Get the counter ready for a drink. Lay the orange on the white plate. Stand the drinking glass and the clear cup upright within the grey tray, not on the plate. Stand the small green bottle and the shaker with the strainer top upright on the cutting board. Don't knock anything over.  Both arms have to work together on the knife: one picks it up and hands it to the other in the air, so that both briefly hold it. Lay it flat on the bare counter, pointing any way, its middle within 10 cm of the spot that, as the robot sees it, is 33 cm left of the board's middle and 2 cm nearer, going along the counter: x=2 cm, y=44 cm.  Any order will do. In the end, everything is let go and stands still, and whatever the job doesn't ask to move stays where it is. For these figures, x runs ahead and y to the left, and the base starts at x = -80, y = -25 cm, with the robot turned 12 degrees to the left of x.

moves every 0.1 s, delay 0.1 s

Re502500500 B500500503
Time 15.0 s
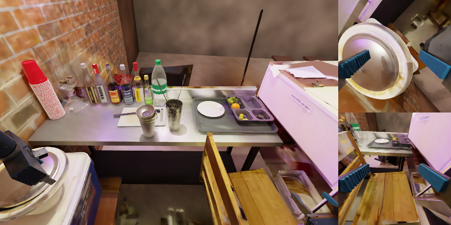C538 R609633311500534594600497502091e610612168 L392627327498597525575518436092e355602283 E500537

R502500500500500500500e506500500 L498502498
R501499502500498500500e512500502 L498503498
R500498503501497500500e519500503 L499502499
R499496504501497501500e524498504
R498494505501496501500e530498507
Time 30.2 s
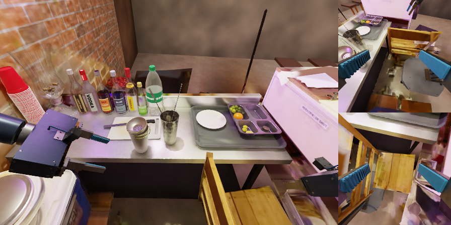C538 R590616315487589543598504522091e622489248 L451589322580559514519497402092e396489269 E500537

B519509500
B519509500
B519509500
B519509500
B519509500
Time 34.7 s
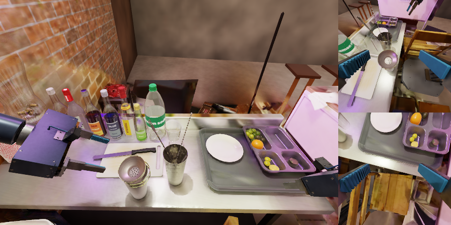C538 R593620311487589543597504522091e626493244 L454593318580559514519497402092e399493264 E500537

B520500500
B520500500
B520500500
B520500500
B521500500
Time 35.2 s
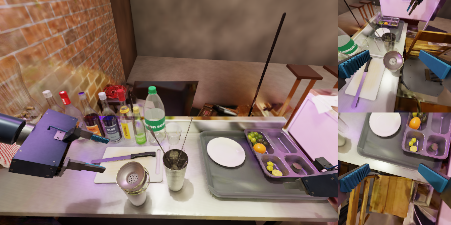C538 R596617316487589543597504523091e629490249 L457590322580559514520497402092e403490268 E500537

B521500500
B521500500
B521500500
B520500500
B520500500
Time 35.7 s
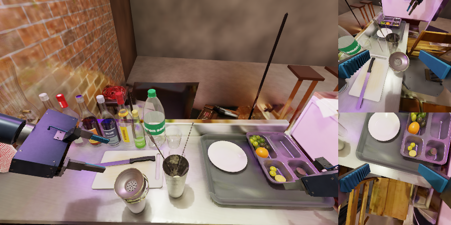C538 R598616316487589543597504522091e630489250 L458589322580559514519497402092e404489269 E500537

B520500500
B520500500
B520500500
B520500500
B520500500
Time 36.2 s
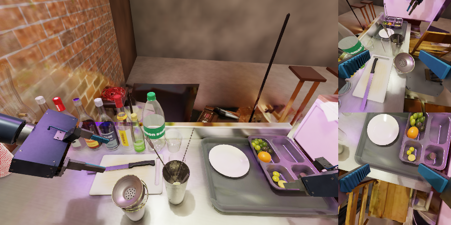C537 R593615315487589543598504522091e626488248 L454588322580559514519497402092e399488269 E500537

B521500500
B521500500
B516500500
B511500500
B506500500
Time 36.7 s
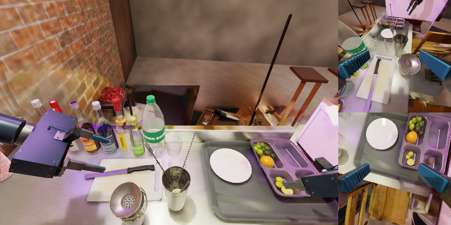C538 R593616315486589543597504523091e626488249 L453588320580559515520497402092e399488266 E500537

hold
hold
hold
E500600
E500600
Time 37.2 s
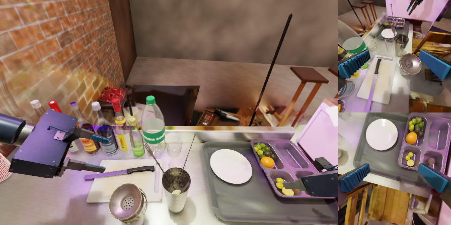C538 R593616315486589543597504523091e626488248 L453588320580559515520497402092e399488265 E500539

E500552
E500511
hold
hold
R502501503e499501503
R506504509498501499500e498502510
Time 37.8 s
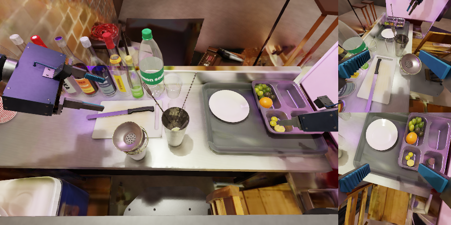C557 R594609313486589543597503524091e627482248 L454582317580559515521497402092e401482263 E500557

R511508517497503498500e496504520
R515512525496503497500e496507529
R517516530494502496500e495511536
R517519534493503496500e494515542
R516522538493505496500e493519544
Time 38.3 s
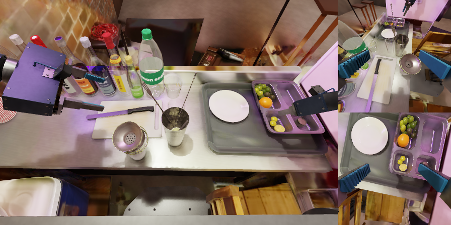C557 R602614326493593537598500519091e625486261 L454582317580559515521497402092e401482263 E500557

R512525538493505497500e493523546
R508527537493504498500e493527544
R504528535493505499500e493530542
R501529531493506500500e494532538
R499529526494506501500e495532533
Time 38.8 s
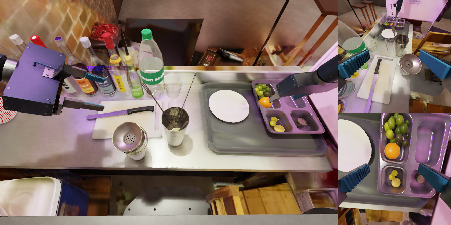C557 R607627347500597525600497509091e622499283 L454582317580559515521497402092e401482263 E500557

R497527521495505501500e495530528
R496523516495504501500e495526522
R497518511496503501500e497520516
R499510506e499512508
R499504501e499504503
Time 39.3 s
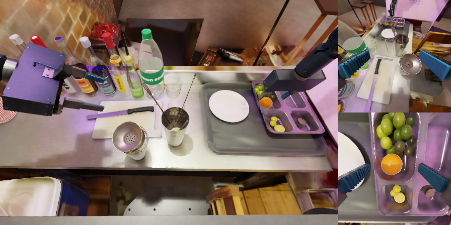C557 R606638356501599517600499502091e619512296 L454582317580559515521497402092e401482263 E500557

hold
hold
hold
hold
R500502500500500500486
R500503500500500500486
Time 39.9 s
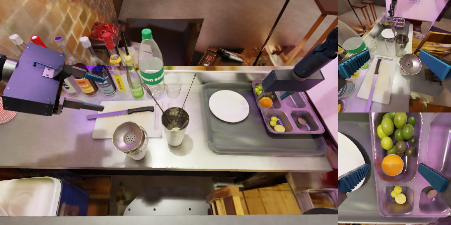C557 R605639357500599517600499502087e619512296 L454582317580559515521497402092e401482263 E500557

hold
R500502500500500500477
R501503500500500500478
R501503499500500500494
R500502499
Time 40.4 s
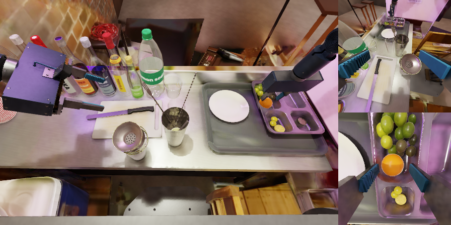C557 R605640357500599517600499502057e619513297 L454582317580559515521497402092e401482263 E500557

R500502500500500500490
R500503500500500500490
R500504500
R500502500
R500502500
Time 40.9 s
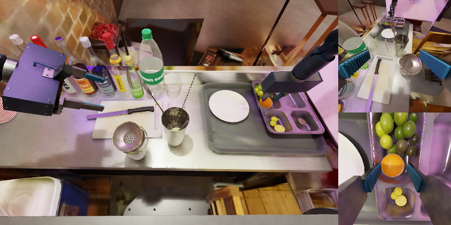C557 R605641356500599517600499502048e619514297 L454582317580559515521497402092e401482263 E500557

R500503500
R500503500
R501503500
R500503500
R500503500
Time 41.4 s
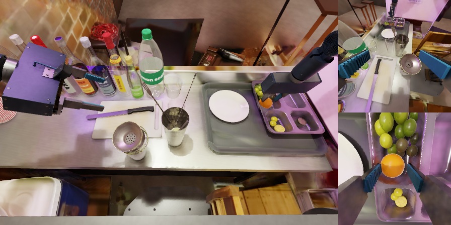C557 R605642356500599517600499502048e619514297 L454582317580559515521497402092e401482263 E500557

R500503500
R500503500
R500503500
R500500500
R500500500
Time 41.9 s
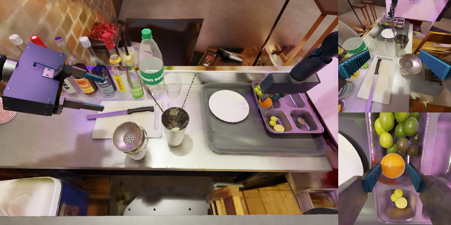C557 R605642357500599517600500502048e619515298 L454582317580559515521497402092e401482263 E500557

hold
hold
R501501500500500500488
R502501500500500500488
hold
R502500500500500500490
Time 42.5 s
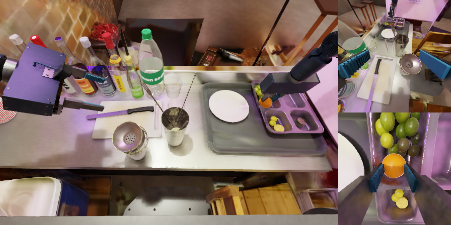C557 R604642357499599517600500501037e619515298 L454582317580559515521497402092e401482263 E500557

R502500500500500500491
R501501500500500500494
R500501500500500500495
R500500500500500500515
R501501500500500500516
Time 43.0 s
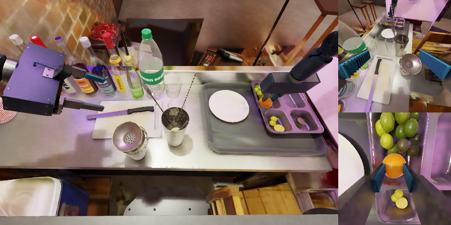C557 R605642357500598517600500501037e619515298 L454582317580559515521497402092e401482263 E500557

hold
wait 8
R501502499
R502502499
R502502500
R501502499
